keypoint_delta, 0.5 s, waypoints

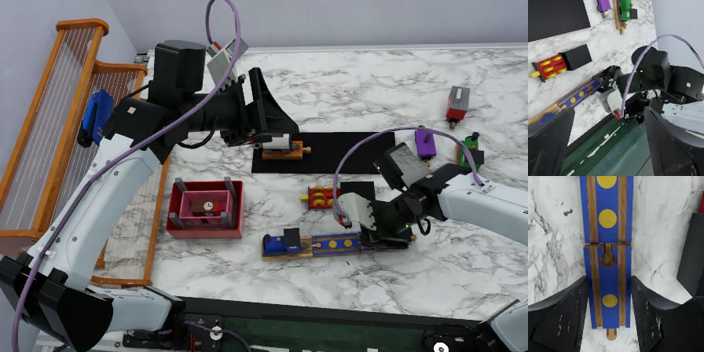R 138 837 321, -49 87 -2, -5 -1 100, 44. L -43 573 417, 77 52 38, 63 -72 -29, 70. Camera 865, -10 86 50, 99 12 0

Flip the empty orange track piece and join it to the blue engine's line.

R500506500497500544502501457 L500500500503496499497503501
